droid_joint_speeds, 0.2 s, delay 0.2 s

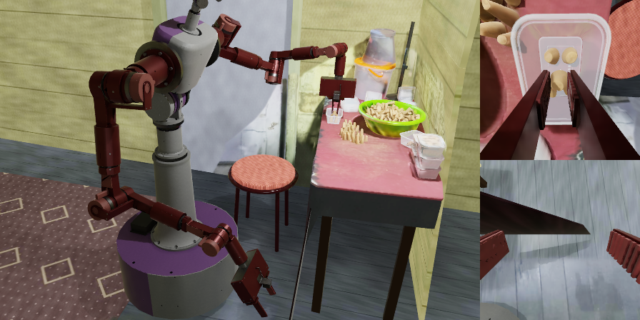R joints 116 -78 -86 -78 16 51 -8, 545 -401 -275, 51 -1 -86, 0 -100 1, 92. L joints 11 46 -45 -82 -63 104 60, 593 552 54, 1 -1 -100, -100 -9 -1, 15. Base. Head 47 47. Camera 795 -1374 804, -29 83 -48, 94 34 0

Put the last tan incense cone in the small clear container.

[0.00, 0.00, 0.00, 0.00, 0.00, 0.00, 0.00, 0.00, 0.07, 0.00, 0.01, 0.02, 0.03, -0.08, 0.02, 0.86, 0.000, 0.000, 0.00, 0.00, 0.00]
